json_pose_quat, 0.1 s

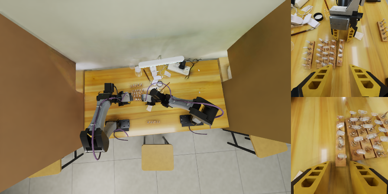R 184 65 15, 7 69 -72, 99 -10 0, 35. L 192 182 94, 2 -72 -69, -100 -3 1, 30. Camera 86 73 893, 14 -1 -99, -8 -100 0
{"right": {"position": [0.184, 0.065, 0.015], "rotation": [0.252, -0.688, -0.621, -0.277], "gripper": 0.035}, "left": {"position": [0.192, 0.182, 0.094], "rotation": [0.276, 0.661, -0.640, 0.279], "gripper": 0.030}}

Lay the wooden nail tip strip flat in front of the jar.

{"right": {"gripper": 0.032}, "left": {"position": [0.191, 0.182, 0.094]}}
